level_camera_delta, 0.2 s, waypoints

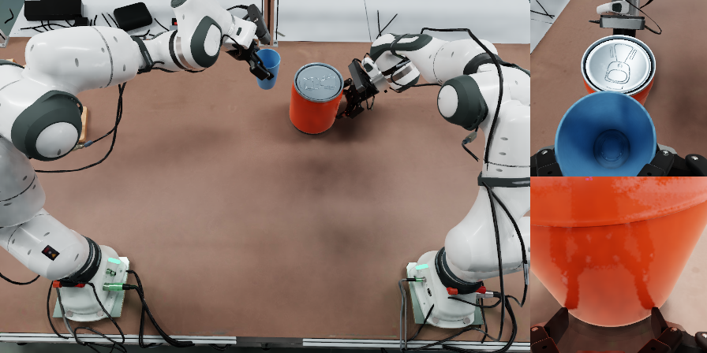R 260 1102 842, -73 67 -14, -17 2 99, 88. L 7 829 786, 57 81 15, 27 -1 -96, 76. Camera 1144, 0 89 45, 100 0 0

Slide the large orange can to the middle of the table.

R453501502501498499500 L499500499500500500460
